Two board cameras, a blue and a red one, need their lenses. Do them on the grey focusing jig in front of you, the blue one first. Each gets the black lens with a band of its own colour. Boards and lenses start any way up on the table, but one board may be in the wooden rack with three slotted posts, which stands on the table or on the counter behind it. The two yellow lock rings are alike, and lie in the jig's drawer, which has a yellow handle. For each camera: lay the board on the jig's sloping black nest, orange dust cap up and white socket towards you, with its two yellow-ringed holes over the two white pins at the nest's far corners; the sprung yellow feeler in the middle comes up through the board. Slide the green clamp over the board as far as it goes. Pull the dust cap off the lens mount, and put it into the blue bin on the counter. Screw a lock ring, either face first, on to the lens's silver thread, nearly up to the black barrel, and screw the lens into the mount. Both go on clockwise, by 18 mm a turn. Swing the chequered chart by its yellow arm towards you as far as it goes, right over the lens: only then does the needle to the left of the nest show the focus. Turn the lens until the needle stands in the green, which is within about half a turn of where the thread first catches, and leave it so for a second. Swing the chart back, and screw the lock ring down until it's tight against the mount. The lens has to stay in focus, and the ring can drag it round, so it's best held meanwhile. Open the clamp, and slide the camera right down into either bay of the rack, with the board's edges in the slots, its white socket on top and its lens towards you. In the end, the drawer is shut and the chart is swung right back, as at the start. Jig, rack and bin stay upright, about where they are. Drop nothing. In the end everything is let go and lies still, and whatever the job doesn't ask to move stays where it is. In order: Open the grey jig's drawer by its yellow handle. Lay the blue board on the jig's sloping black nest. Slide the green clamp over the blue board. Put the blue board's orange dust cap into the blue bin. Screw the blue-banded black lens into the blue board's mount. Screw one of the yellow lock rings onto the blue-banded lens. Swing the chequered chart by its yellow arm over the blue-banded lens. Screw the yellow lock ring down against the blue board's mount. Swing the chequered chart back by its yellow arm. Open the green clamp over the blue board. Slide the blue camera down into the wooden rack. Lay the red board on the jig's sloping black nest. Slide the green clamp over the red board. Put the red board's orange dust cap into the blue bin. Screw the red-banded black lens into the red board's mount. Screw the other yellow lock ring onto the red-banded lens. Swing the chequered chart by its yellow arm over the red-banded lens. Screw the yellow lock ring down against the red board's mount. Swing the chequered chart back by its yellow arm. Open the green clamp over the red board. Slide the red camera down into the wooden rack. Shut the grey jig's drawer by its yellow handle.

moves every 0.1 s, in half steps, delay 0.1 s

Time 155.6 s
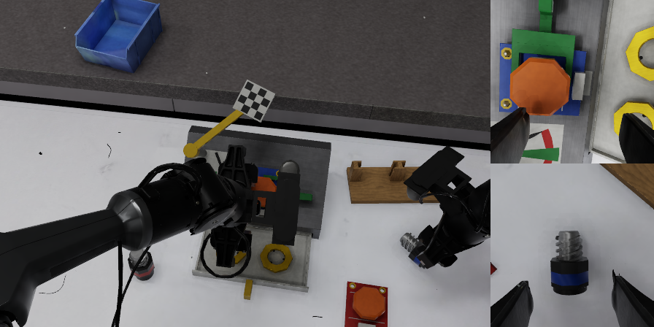C555 R566673336481597517576503565056 L501664348525584547493551414064

L519446525523512492500
L519446525523510492500
L519446525523510492500
L517450523521508492500
L513458516517506493500
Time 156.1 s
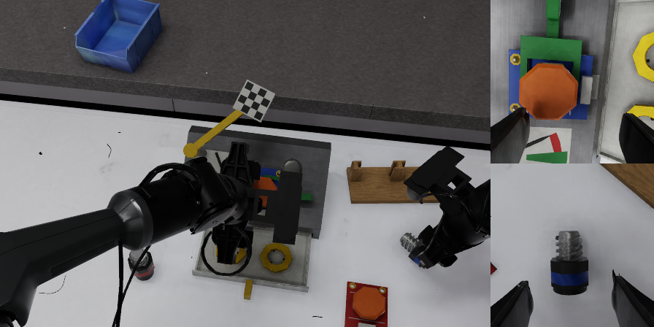C555 R566673336481597517576503565056 L502662349527582550491554416064

L508472509509504494500
L503486504
hold
hold
hold
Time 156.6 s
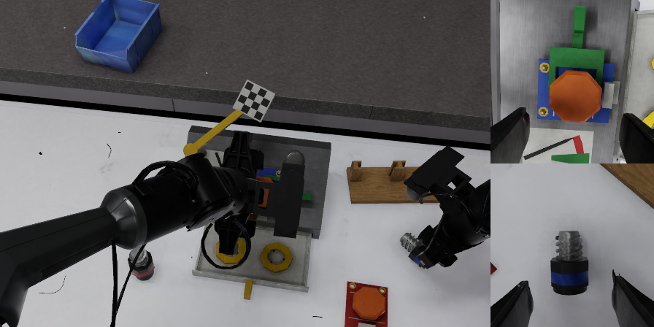C555 R566673336481597517576503565056 L503658351531578554490559420064

R497510505502502500500 L510504508503498495500
R496518511506502499500 L518508519505496493500
R492530514506502499500 L521522525503496493500
R491540516 L519542527
R489546516 L512552522496498503500
